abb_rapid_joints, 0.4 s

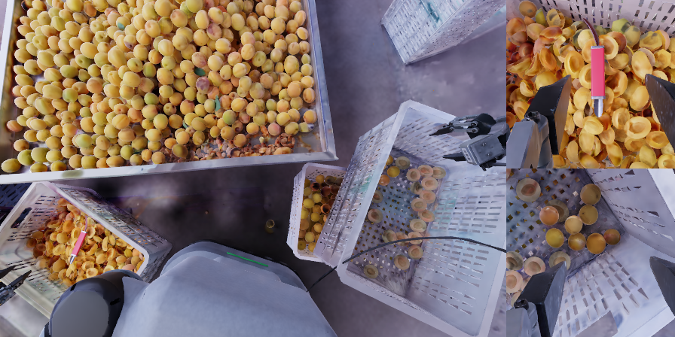R joints -102 -32 74 85 30 33 -84, 483 -346 604, 7 18 -98, 64 75 19, 60. L joints 156 -76 -102 -82 -40 -6 72, -152 638 402, 54 0 -84, 1 -100 0, 50. Camera 209 29 1146, 17 5 -98, 29 -96 0
T_ROB_R: MoveAbsJ [-101.6,-32.2,74.0,84.8,29.9,33.1,-83.9], vmax, fine, tool0;
T_ROB_R: g_MoveTo 59.7;
T_ROB_L: MoveAbsJ [156.4,-75.7,-101.8,-81.7,-40.1,-6.0,72.3], vmax, fine, tool0;
T_ROB_L: g_MoveTo 50.3;

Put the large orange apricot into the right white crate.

T_ROB_R: MoveAbsJ [-101.5,-32.2,73.6,84.8,29.9,33.1,-84.0], vmax, fine, tool0;
T_ROB_R: g_MoveTo 60.5;
